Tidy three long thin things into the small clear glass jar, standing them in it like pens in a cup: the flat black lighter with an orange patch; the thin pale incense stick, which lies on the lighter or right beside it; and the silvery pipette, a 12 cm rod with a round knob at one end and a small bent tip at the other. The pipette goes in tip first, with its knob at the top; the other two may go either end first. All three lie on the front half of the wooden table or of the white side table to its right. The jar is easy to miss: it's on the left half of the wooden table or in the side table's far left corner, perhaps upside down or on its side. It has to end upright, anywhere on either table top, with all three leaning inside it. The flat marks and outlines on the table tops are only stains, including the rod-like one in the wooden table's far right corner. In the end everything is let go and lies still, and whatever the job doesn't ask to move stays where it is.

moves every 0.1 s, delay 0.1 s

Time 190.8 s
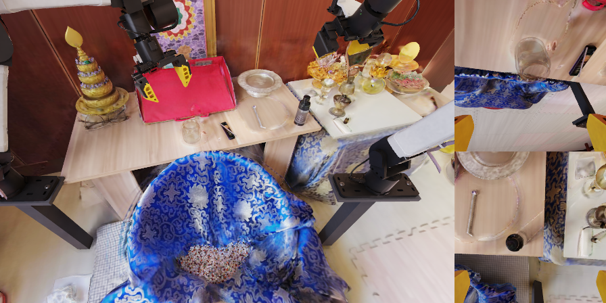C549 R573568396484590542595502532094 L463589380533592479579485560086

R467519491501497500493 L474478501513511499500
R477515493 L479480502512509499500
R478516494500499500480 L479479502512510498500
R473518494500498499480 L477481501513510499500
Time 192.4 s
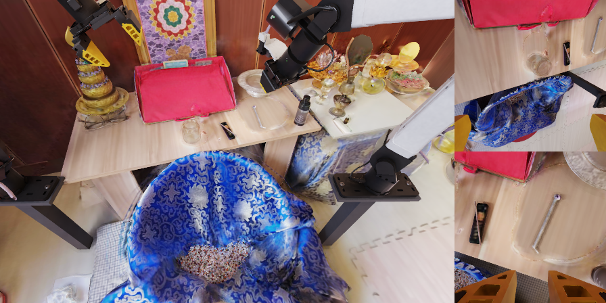C549 R531588387471587539582502557020 L438562381542590509588457520090

R469527490501497498500 L478483503515510499500
R480525491500498497500 L483486502513509499500
R481525491501499498500 L483486502513509499500
R477525491502499499500 L483487501513509499500
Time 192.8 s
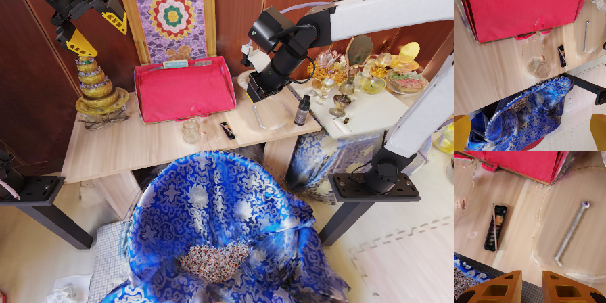C549 R521594384468587538578502562014 L432556381546587517587452508090

R473530488502497498500 L481484502515510499500
R484526491500499497500 L486487501512508499500
R491526493500500497500 L488489500511508500500
R492525495501501499500 L490492501510508500500
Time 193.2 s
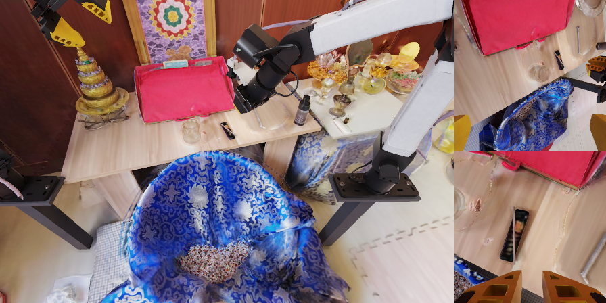C549 R512601381466586537575501566014 L427551382549584524586450498090

R492527493 L490493501510507500500
R496528492500501497500 L491493500509507500500
R499520495501502497500 L494495499506506500500
R501517496501502498500 L496497500505505500500
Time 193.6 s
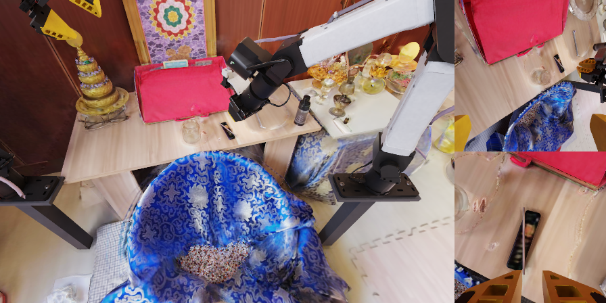C549 R508606380464585537574502567014 L423547382551581529586450490090

R502516497 L497498499504505500500
R503518497500502498500 L497497498505505499500
R503518496500502497500 L497496498505505499500
R503518496500502498500 L497497498504505499500
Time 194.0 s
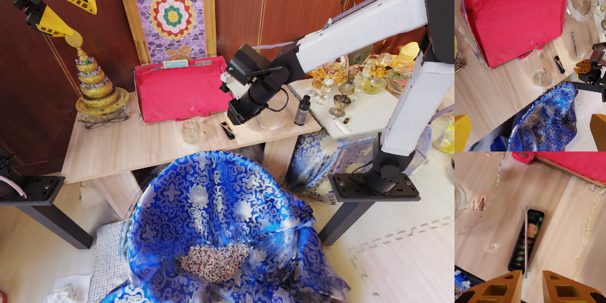C549 R508610379464585538574501568014 L421545382552579531585450485090

R502516496 L498498499504504499500
R504516496500502498500 L499499499504504500500
R504513497500502498500 L500500499503504500500
R504510497500503498500 L501501499502503500500
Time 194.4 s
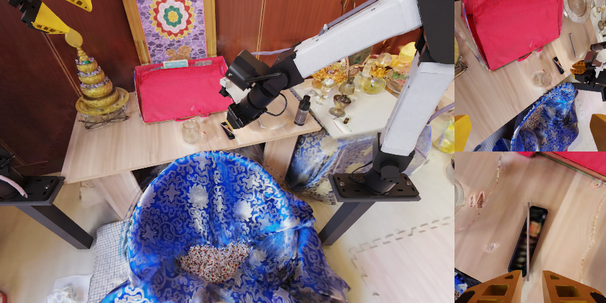C549 R507613378464585538573501568014 L420544382553578533585450482090

R503509498500503498500 L501502500502503500500
R503508498500503498500 L501502500
R503508498500502498500 L501502500
R503507499 L502502499
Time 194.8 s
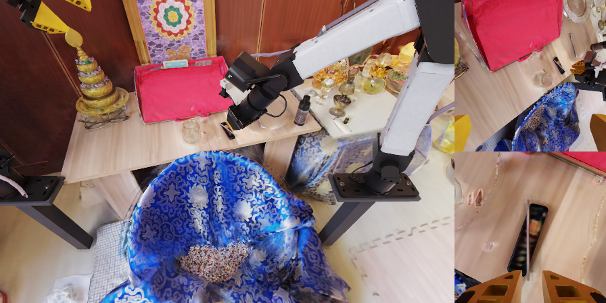C549 R507613378464585538574501568014 L420544382553578533585450481090

R503507499 L502502499
R503507499 L502502499
R503507498 L502501499
R503507498 L502502499
R503506499 L502502499
R503506499 L502502499
R503505499 L502502499
R503505499 L502502499
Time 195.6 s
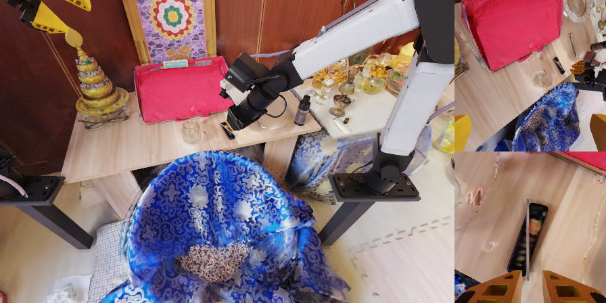C549 R507613378464585538574501568014 L420544382553578533585450481090

R503506499 L502501499
R503505499
R503505499
R503505499
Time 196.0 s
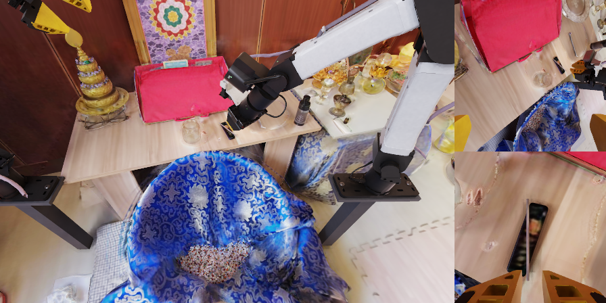C549 R507614378464585538574501568014 L420544382554578533584450480090

R503505499
R503506499
R502505499
R501503499
hold
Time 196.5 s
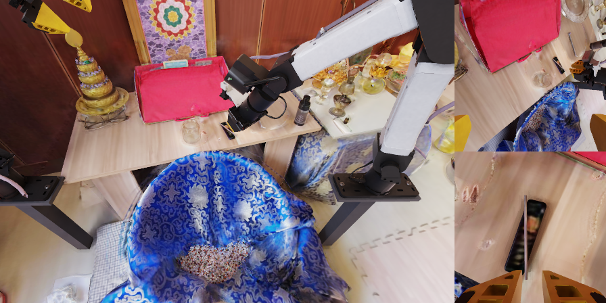C549 R508615378466586538574500567014 L420544382554577533584450479090

hold
R499503499
R498505498
R497508499
R497509499500499500500
R498509500
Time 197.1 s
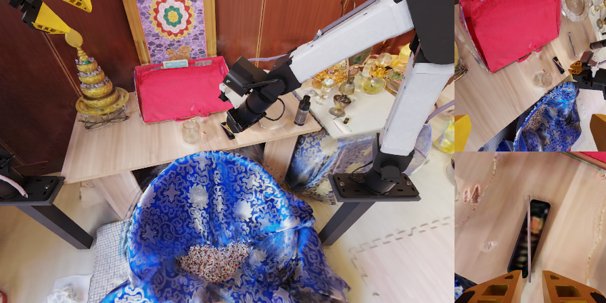C549 R507616378465586538574500567014 L420544382554577533584450479090

R498509500
R498509499
R498509499
R498509499
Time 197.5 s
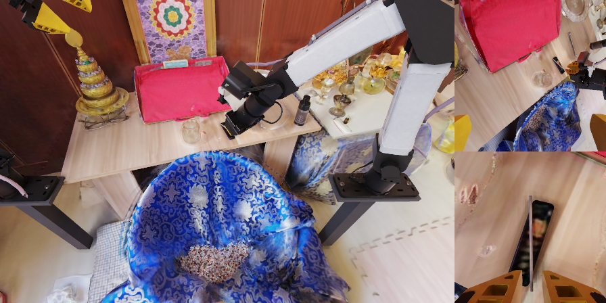C549 R506618378465585538574500567014 L420544382554577533584450479090

R498509499500498499500
R499508499
R500508499
R500508498
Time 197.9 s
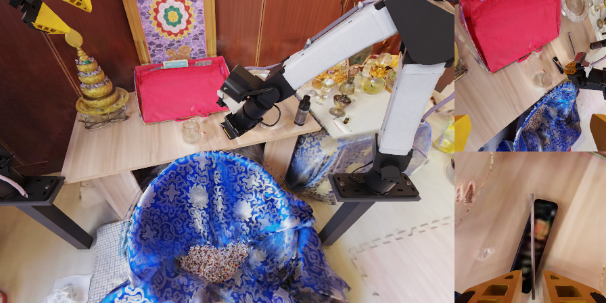C549 R506621378465586538574500567014 L420544382554577533584450479090

R500509498
R501509498
R501510498
R501511498
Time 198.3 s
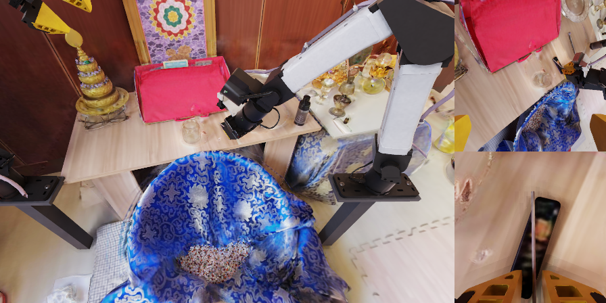C549 R505622378464585539574501567014 L420544382554577533584450479090

R502511498
R504511497499498497500
R500500500500500500500
hold
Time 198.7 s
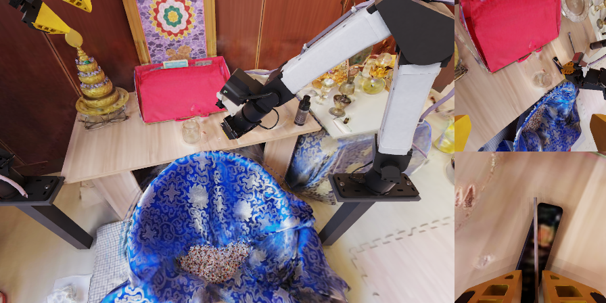C549 R504622378463584539574501567014 L420544382554577533584450479090

hold
hold
R500500500500500500487
R500500500500500500487
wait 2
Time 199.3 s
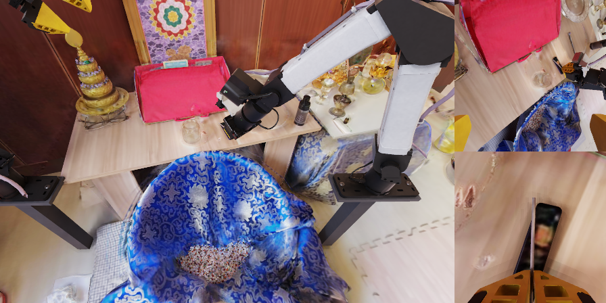C549 R504622379463584539574501567001 L420544382554577533584450479090

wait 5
R498495501500500501500
R496490501501500502500
R494481502501500503500
R492471503501500504500
R489456501498502505500
R485443500496503506500
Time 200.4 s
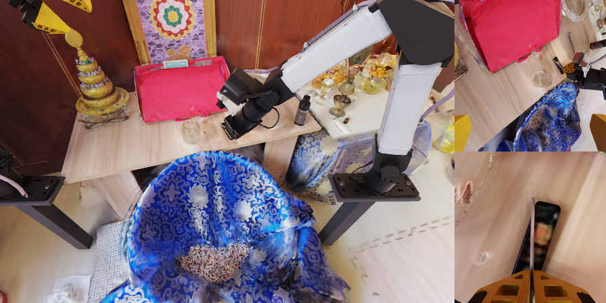C549 R506622378466586538575500567001 L420544382554577533584450479090

R475438498491507510500
R469441494487510512500
R469452491482513513500
R471463488480515512500
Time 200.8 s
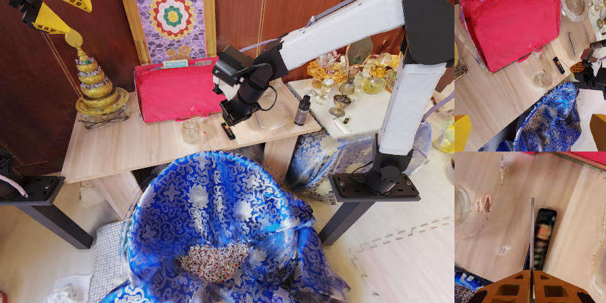C549 R503609377470590532580505560001 L420544382554577533584450479090

R474472488478516510500
R477478488477516507500
R477476490477517508500
R476473492477518509500
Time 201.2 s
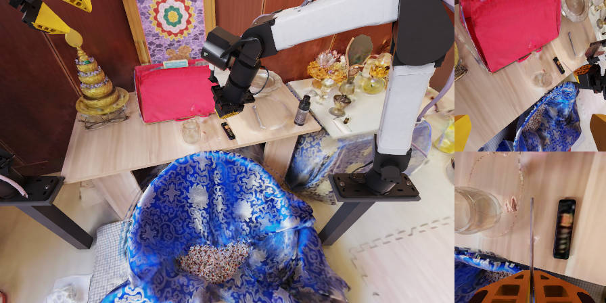C549 R499603374471593521587517546001 L420544382554577533584450479090

R477472492477518509500
R477472493476518509500
R479474494476518508500
R479475494476518507500
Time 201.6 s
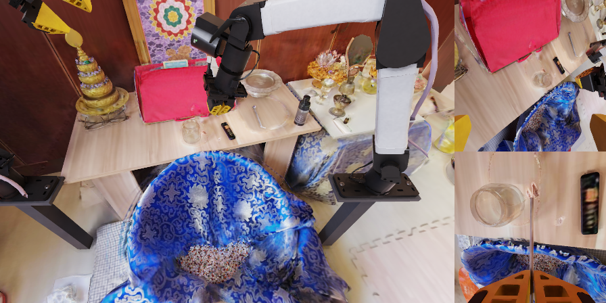C549 R493597370470595505592527526001 L420544382554577533584450479090

R479477493476518506500
R478478493476518506500
R478480493475518506500
R479481494475518505500
